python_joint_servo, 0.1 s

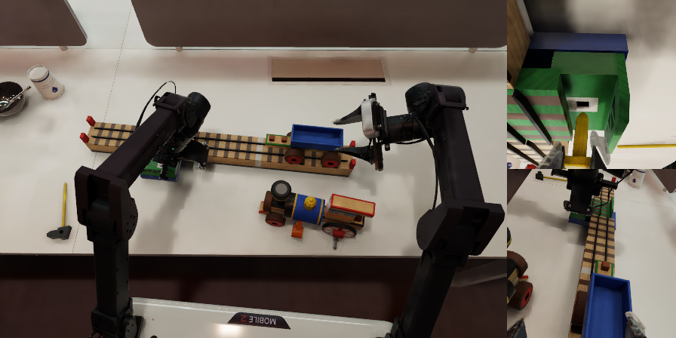R joints -1 128 125 -90 -69 -108, 432 -155 217, 0 93 -37, 98 8 19, 59. L joints -15 123 109 -79 -30 75, 413 284 85, 3 49 -87, -100 3 -1, 18. Camera 15 5 878, 43 4 -90, 8 -100 0
right.servo_j([-0.024, 2.228, 2.177, -1.578, -1.202, -1.882])
right.gripper.move(0.059)
left.servo_j([-0.259, 2.150, 1.895, -1.379, -0.528, 1.309])
left.gripper.move(0.018)

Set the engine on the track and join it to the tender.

right.servo_j([-0.040, 2.312, 2.183, -1.557, -1.245, -1.870])
left.servo_j([-0.257, 2.151, 1.900, -1.383, -0.532, 1.312])
left.gripper.move(0.000)
